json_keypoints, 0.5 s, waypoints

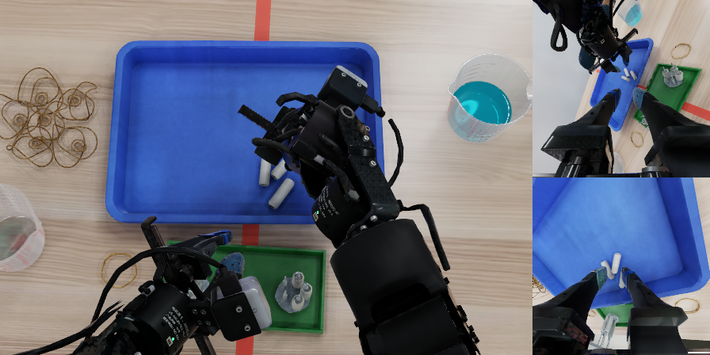R 370 -49 45, 26 15 -96, -42 -87 -25, 22. L 229 9 152, 73 -44 -52, -67 -38 -63, 20. Camera 53 -39 900, 32 2 -95, 7 -100 0
{"right": {"points": [339.6, -66.4, 159.2, 379.3, -30.6, 49.7, 361.4, -67.3, 39.4]}, "left": {"points": [141.1, 61.8, 213.9, 215.7, 1.6, 138.9, 242.7, 16.8, 164.3]}}

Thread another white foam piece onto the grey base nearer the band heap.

{"right": {"points": [349.6, -67.0, 147.8, 389.7, -30.3, 38.7, 371.6, -67.9, 27.9]}, "left": {"points": [139.9, 62.2, 212.8, 213.6, 1.3, 137.4, 241.3, 16.8, 163.0]}}
